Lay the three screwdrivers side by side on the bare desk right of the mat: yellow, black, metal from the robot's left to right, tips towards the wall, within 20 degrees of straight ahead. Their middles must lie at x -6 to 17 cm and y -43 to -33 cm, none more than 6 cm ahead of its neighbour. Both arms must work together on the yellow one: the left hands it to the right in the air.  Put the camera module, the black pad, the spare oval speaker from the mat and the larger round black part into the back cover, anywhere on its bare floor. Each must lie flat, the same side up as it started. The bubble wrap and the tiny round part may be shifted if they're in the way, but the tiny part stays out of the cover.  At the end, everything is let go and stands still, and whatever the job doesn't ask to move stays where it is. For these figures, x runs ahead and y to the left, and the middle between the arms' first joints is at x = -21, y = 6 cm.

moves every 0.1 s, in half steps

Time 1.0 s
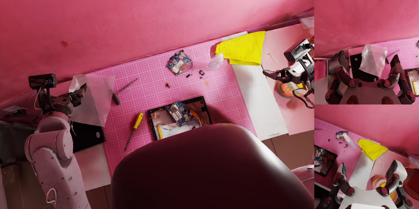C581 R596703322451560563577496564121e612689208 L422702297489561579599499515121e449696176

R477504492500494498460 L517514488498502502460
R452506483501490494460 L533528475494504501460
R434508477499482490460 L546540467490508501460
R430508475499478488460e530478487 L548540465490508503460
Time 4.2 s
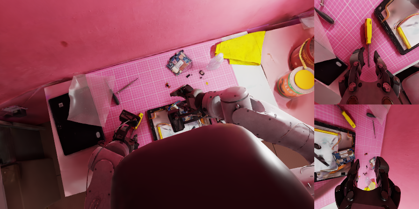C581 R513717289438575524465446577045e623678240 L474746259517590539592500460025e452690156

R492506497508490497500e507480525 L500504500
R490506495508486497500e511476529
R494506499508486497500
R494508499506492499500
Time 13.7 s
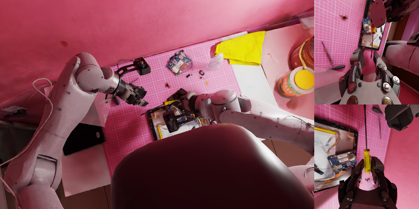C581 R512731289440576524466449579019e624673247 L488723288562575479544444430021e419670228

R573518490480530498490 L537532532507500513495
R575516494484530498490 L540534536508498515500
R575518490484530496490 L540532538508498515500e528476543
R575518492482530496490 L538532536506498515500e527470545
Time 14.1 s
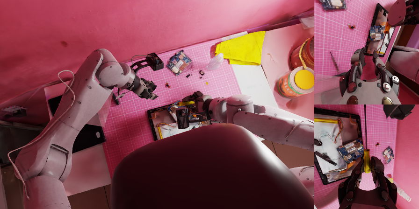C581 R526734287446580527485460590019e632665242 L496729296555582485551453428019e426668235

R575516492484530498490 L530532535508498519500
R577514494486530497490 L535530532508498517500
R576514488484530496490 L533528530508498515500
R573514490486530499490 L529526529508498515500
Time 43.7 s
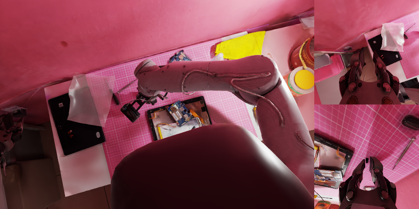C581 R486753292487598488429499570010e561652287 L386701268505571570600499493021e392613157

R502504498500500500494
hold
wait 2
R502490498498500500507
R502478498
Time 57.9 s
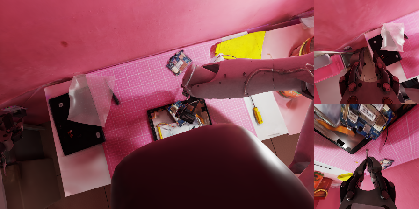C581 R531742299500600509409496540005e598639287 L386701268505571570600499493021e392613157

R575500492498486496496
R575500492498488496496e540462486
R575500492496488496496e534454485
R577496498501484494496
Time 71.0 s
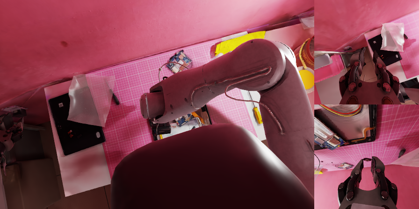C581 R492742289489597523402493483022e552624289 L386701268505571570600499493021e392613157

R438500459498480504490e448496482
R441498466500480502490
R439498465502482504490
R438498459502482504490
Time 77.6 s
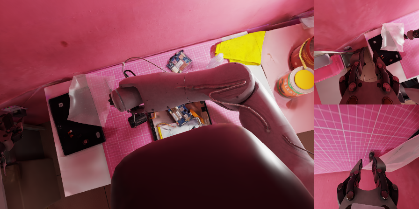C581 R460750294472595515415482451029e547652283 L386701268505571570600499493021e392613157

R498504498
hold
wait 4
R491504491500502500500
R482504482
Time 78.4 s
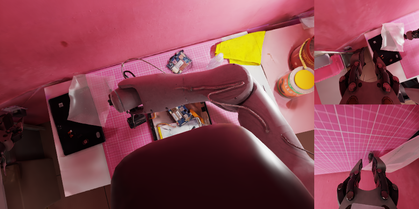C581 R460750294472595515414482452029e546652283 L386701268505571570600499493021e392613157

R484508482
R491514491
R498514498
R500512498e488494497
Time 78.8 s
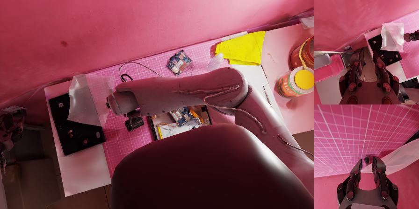C581 R457753291472595515414482452029e544654281 L386701268505571570600499493021e392613157

R500508500500500500488e488488499
R500500500
R500500500500500500505
R498500498498500502511
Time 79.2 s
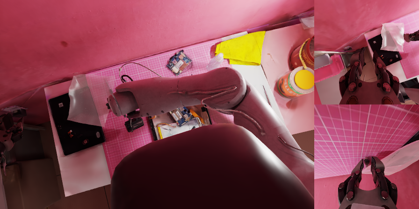C581 R457753291471595514414481453024e543653281 L386701268505571570600499493021e392613157

R500500500500500500507
hold
hold
hold
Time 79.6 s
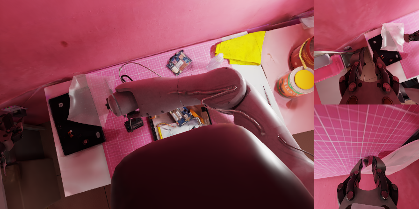C581 R457753290471595514414481453028e543653281 L386701268505571570600499493021e392613157

R506500503500500498488
R510500505503500494488
R506500505502500496477
R500498502502500500483
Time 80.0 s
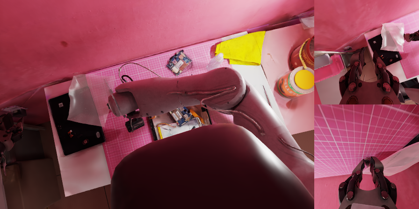C581 R458753291473595515414483453016e542653281 L386701268505571570600499493021e392613157

R500498502500500500485
R500498500500500500485
R500498502500500500485
R514494505
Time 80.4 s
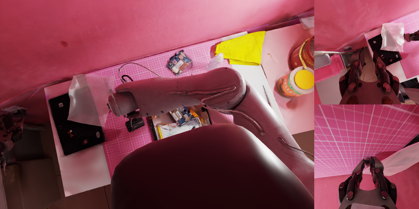C581 R459753291473595515414483453016e543652281 L386701268505571570600499493021e392613157

R527492509
R537494512
R539496512e528478519
R537496510e524476517
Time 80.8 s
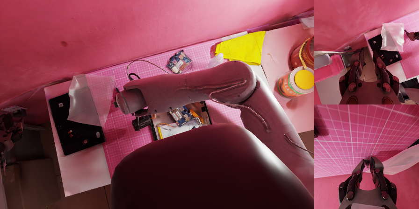C581 R465753292473595514413483453016e548650284 L386701268505571570600499493021e392613157

R537496514
R529492509
R525486509
R525470509
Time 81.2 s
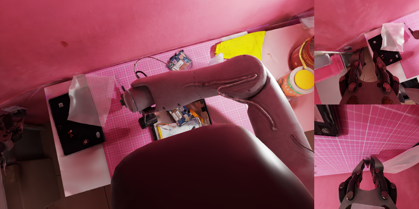C581 R471750294474595514414483453016e553647287 L386701268505571570600499493021e392613157

R527456509
R513468507e513462511
R504486504e498476504
R502498502
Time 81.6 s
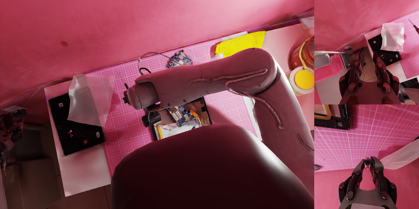C581 R474746295473595515413483453016e556641289 L386701268505571570600499493021e392613157

hold
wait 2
R522492498
R545484497
R566488499
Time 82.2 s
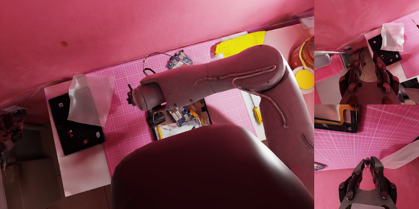C581 R478744294473595515414483452016e560640290 L386701268505571570600499493021e392613157

R572494500
R576498500e553470508
R574498500e550468505
R576496500502502496490
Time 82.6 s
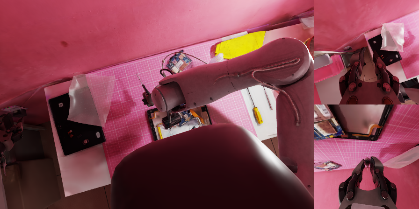C581 R494743293473595515414483453016e572634292 L386701268505571570600499493021e392613157

R577498498502504496490
R575498498500506496490
R575498498500506496490
R572498500e545474495
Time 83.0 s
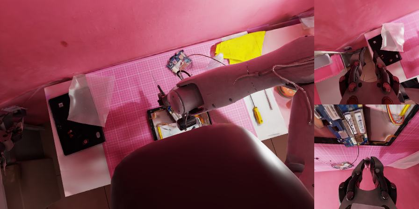C581 R507743293476596516412485455016e582632292 L386701268505571570600499493021e392613157

R575500498502504496490e543470494
R576498500503506494490
R575498496500504496490
R575498498500504498490
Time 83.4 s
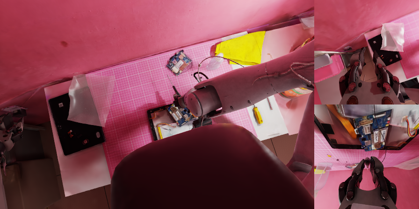C581 R524743292479596518410488457016e592627289 L386701268505571570600499493021e392613157

R575498498500506498490
R573498498502506496490
R573498498502506496490
R573498496
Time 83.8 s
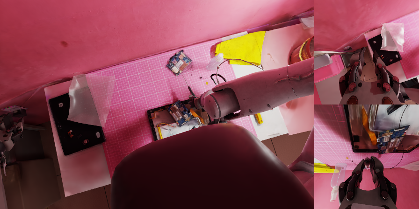C581 R538743291481596520409491460016e602624286 L386701268505571570600499493021e392613157

R573498498500504498490e543474476
R575498496500506496490e541476476
R575498498502506496490
R573498496502506496490
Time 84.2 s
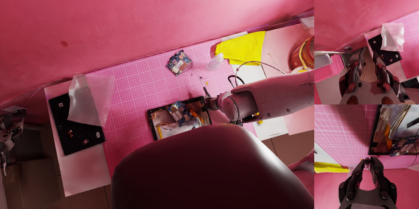C581 R553743290484596521408493462016e611619280 L386701268505571570600499493021e392613157

R573498496500506496490
R571498495
R573498498502504498490
R573498498502506496490
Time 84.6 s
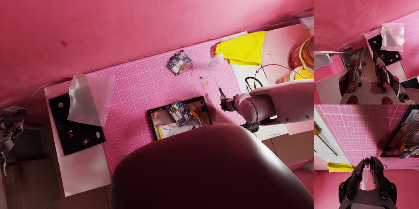C581 R568742289487597522407496464016e619616273 L386701268505571570600499493021e392613157

R571498495500506498490
R571498495500506498490
R575500498502506496490
R573500498502504496490
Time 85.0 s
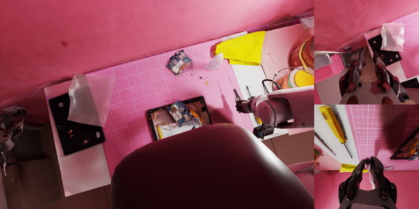C581 R582742288489597523406497467016e625611267 L386701268505571570600499493021e392613157

R574498500502506496490
R574498502502506496490
R574498502502504496490
R572504502
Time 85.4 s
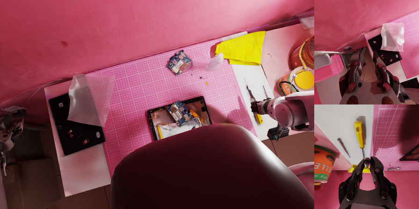C581 R596742287491597524405498470016e626607264 L386701268505571570600499493021e392613157

R568510501e489488507
R558524500e493508511
R551536495
R533540493
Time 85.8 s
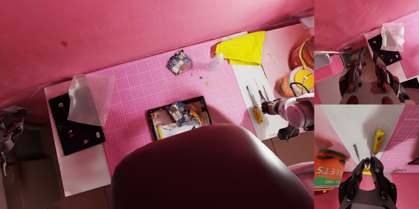C581 R606747287492596525405500470016e625608265 L386701268505571570600499493021e392613157

R517542494
R506534497
R504526496
R502514498500500498514
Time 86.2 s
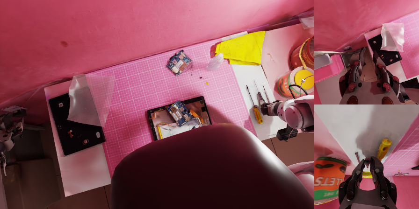C581 R608753287492596525404500471016e628614265 L386701268505571570600499493021e392613157

R500506498500500498512e495504508
R498502498500500500509e493500507
R498500498
R500482498
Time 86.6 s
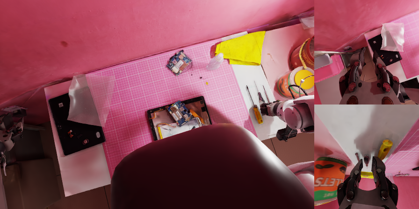C581 R608753287492596525404500471026e627613266 L386701268505571570600499493021e392613157

R500464498
R500448504
R500442504
R502464504
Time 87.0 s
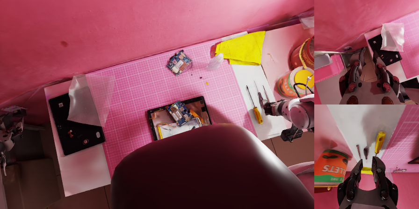C581 R608744287492597525404500471026e623605266 L386701268505571570600499493021e392613157

R502486504e485486508
Re489496509
hold
hold
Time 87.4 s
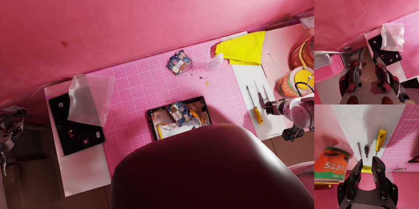C581 R608743287493596525404500471026e622603266 L386701268505571570600499493021e392613157

hold
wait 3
R479494510500500500489
R460486520500500500489
R443488528502500500493
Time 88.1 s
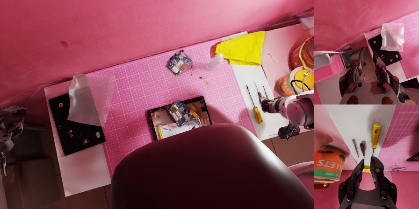C581 R604742288493597525404500471017e621602267 L386701268505571570600499493021e392613157

R436496533
R430502531
R433504527502498502500e481518526
R433506529e477518530
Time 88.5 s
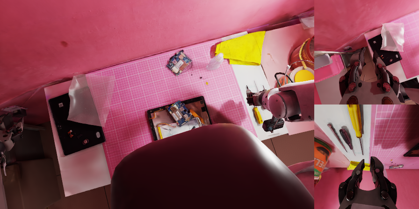C581 R591741295492596527404500471016e619605270 L386701268505571570600499493021e392613157

R437506530
R436504531
R436504531502500500500
R436504531
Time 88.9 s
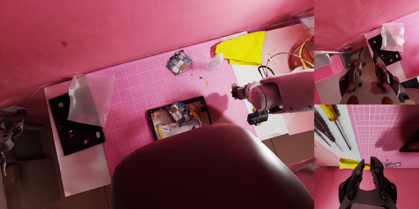C581 R576742302492596527404500471016e613610276 L386701268505571570600499493021e392613157

R436504531
R438502532502498500500
R441500530
R445502526
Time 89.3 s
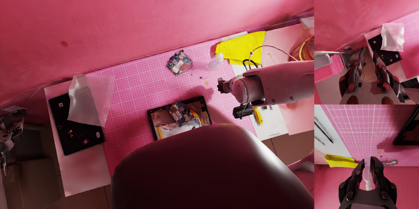C581 R565742307492596528404500471016e607613281 L386701268505571570600499493021e392613157

R447502527502500500500
R451502525
R453502525
R459504524502498500500
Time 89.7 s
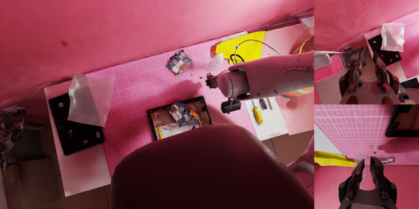C581 R553742313491595529404500471016e600616285 L386701268505571570600499493021e392613157

R464506520
R470512517502500500500
R474514515
R485510508
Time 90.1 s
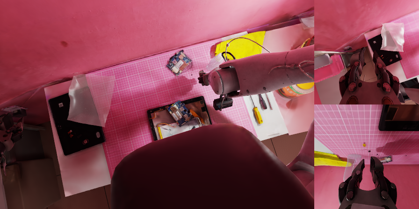C581 R547744315490595530404500470016e595618288 L386701268505571570600499493021e392613157

R491510507
R493514507502500498500
R493514507
R495512506
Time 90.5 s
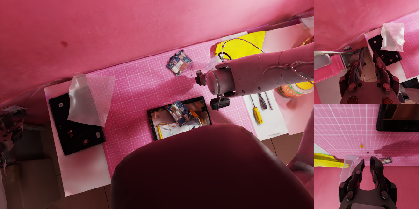C581 R545747316491595530405500470016e593620289 L386701268505571570600499493021e392613157

R497512506502502500500
R500512504
R500512502
R502510504
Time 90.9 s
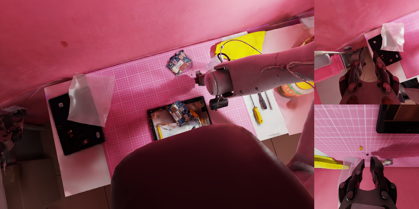C581 R545749316491595531404500471016e592622289 L386701268505571570600499493021e392613157

R502506504
hold
hold
hold
hold
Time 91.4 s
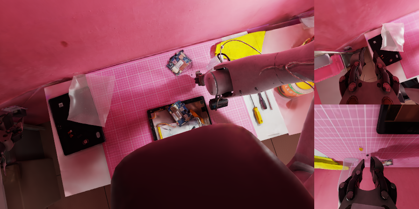C581 R545750317491595531404500471016e592623289 L386701268505571570600499493021e392613157

hold
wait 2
R500504500
R500510502
R500510502
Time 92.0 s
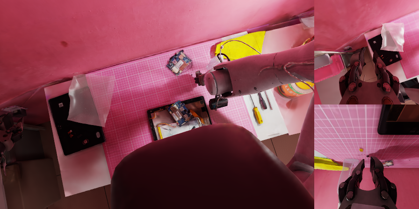C581 R545751317491595531404500471016e591624289 L386701268505571570600499493021e392613157

R498510502
R498512502
R498508500
R500506500
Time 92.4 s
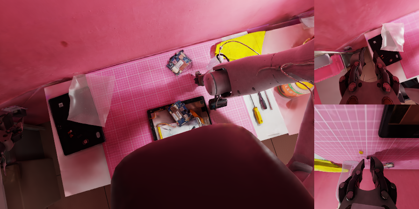C581 R545753317491595531404500471016e591625290 L386701268505571570600499493021e392613157

R500506500
R500506500
R498504500
R498504500
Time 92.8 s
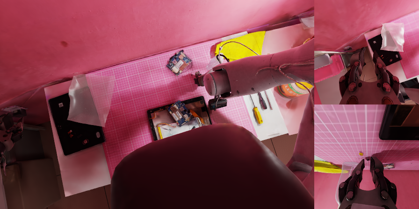C581 R545754317491595531404501471016e590626290 L386701268505571570600499493021e392613157

hold
R500504500
R500500500
R500500500
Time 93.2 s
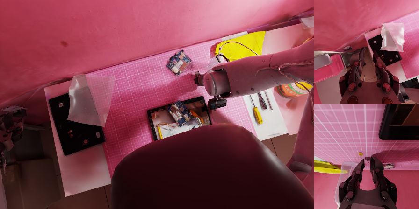C581 R545754317491595531404500471016e590627290 L386701268505571570600499493021e392613157

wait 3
R500502500
R500502500500500500490
R500502500500500500490
hold
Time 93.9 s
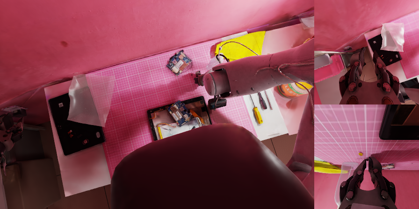C581 R545754318491594532404500471006e590626290 L386701268505571570600499493021e392613157

hold
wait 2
R500490498500500500506
R500478498
R502462500
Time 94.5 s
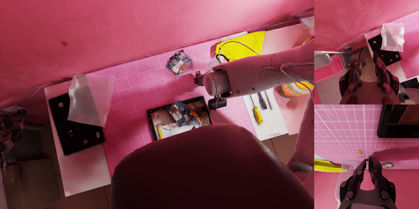C581 R545752317491595531404500471006e591625290 L386701268505571570600499493021e392613157

R502454502
R502470504
R502488504
hold
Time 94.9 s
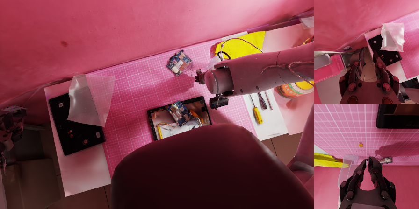C581 R545747317491594532404500471006e592621289 L386701268505571570600499493021e392613157

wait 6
R479492488
R460484476498498500500
R437484469498494504500
R433490469500492504500
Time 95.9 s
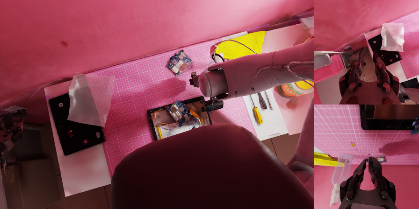C581 R539745314491595530404500471006e590620289 L386701268505571570600499493021e392613157

R432496463498492504500
R432500459496492504500
R432498461498492504500
R432498461498494504500
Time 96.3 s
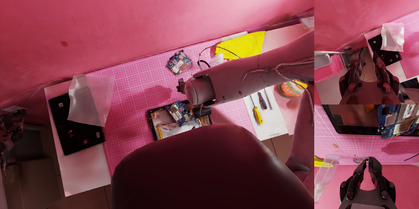C581 R525744306487595528406498466006e582623291 L386701268505571570600499493021e392613157

R432498459496494504500
R432500461498492504500
R433498465498492504500
R434498463498492504500
